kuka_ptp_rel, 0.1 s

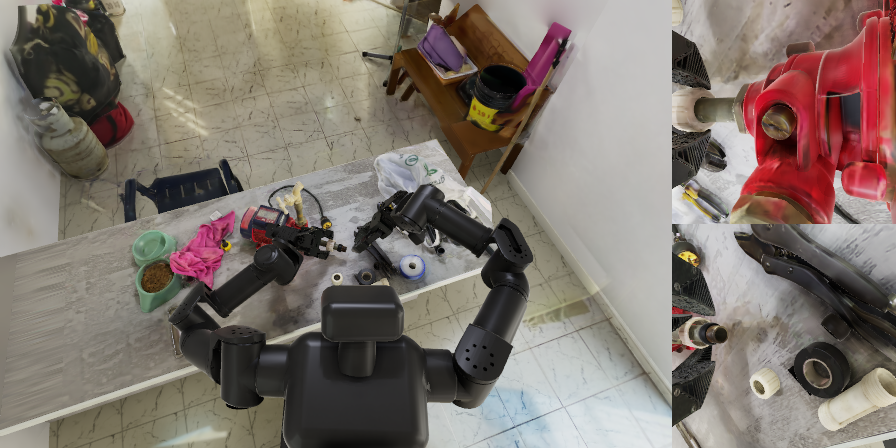R joints -80 -34 79 -89 120 -57 -44, 462 -2 95, -13 61 -78, -92 21 32, 43. L joints -34 43 -44 -120 154 -32 68, 478 76 58, 33 -45 -83, 85 -23 47, 38. Camera -148 25 1228, 52 3 -85, 3 -100 -1

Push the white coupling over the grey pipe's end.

R: PTP_REL {A1 -0.01, A2 -1.51, A3 0.60, A4 -1.35, A5 0.91, A6 1.47, A7 -0.67}
R: GRIP(44.4)
L: GRIP(0.0)
